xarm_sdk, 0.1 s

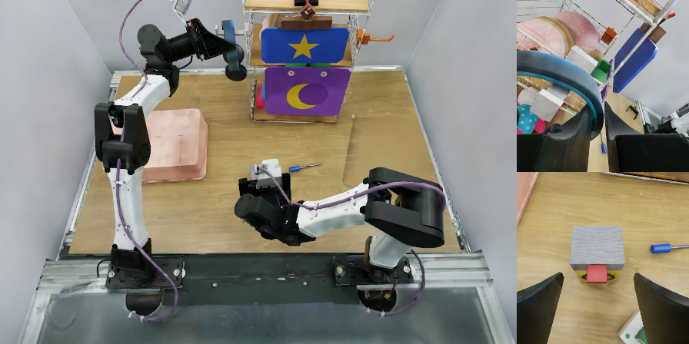R 226 -19 89, 94 11 -31, 12 -99 0, 80. L 530 63 316, 23 -95 20, -80 -7 59, 12. Camera -167 -19 861, 49 2 -87, -1 -100 -2
right.set_servo_cartesian([226.3, -18.6, 88.8, 179.9, -72.0, 6.8])
right.set_gripper_position(832)
left.set_servo_cartesian([530.3, 62.6, 316.0, 71.8, -51.3, 28.2])
left.set_gripper_position(123)

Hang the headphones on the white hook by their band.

right.set_servo_cartesian([226.3, -18.9, 88.6, 179.6, -72.0, 7.2])
right.set_gripper_position(835)
left.set_servo_cartesian([534.1, 60.7, 306.2, 70.8, -51.6, 30.5])
left.set_gripper_position(0)
